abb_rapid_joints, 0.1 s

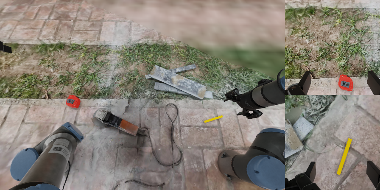R joints -45 -50 -138 -80 83 98, 275 -434 170, 12 -6 -99, -81 -59 -6, 80. L joints -45 -54 -108 -85 70 40, 378 538 426, 49 0 -87, 0 -100 0, 87. Camera 72 11 744, 41 2 -91, 3 -100 -1
T_ROB_R: MoveAbsJ [-45.4,-49.7,-138.0,-79.9,82.9,98.0], vmax, fine, tool0;
T_ROB_R: g_MoveTo 80.3;
T_ROB_L: MoveAbsJ [-45.0,-54.0,-108.5,-85.5,69.8,40.3], vmax, fine, tool0;
T_ROB_L: g_MoveTo 87.4;

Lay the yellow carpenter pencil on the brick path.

T_ROB_R: MoveAbsJ [-42.9,-52.7,-144.6,-72.2,87.5,111.8], vmax, fine, tool0;
T_ROB_R: g_MoveTo 72.5;
